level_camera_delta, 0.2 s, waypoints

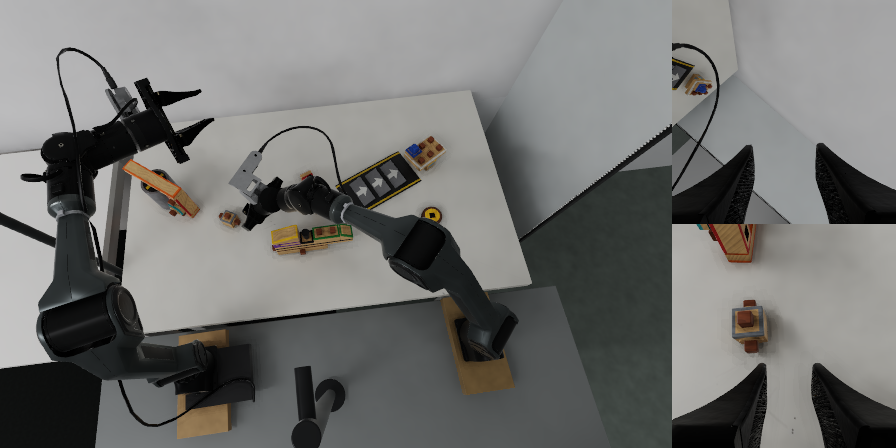R -221 841 380, -53 82 23, 46 5 89, 36. L -255 538 439, 73 24 64, -29 -74 61, 48. Camera 908, -2 93 37, 100 2 0

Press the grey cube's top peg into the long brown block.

R476465497508498513499 L500500500500500500501
